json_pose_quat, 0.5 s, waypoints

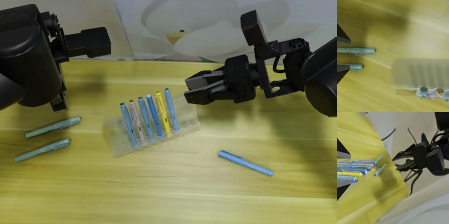R 390 -4 149, -13 92 -36, 86 -8 -51, 33. L 374 276 121, -26 2 -97, -91 -33 24, 33. Camera 157 44 839, 26 0 -97, 1 -100 0
{"right": {"position": [0.390, -0.004, 0.149], "rotation": [0.513, -0.696, -0.444, -0.235], "gripper": 0.033}, "left": {"position": [0.374, 0.276, 0.121], "rotation": [0.069, 0.809, -0.573, -0.113], "gripper": 0.033}}

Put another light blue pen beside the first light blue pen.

{"right": {"position": [0.420, 0.019, 0.153], "rotation": [0.540, -0.681, -0.425, -0.254]}, "left": {"rotation": [0.069, 0.809, -0.573, -0.112]}}
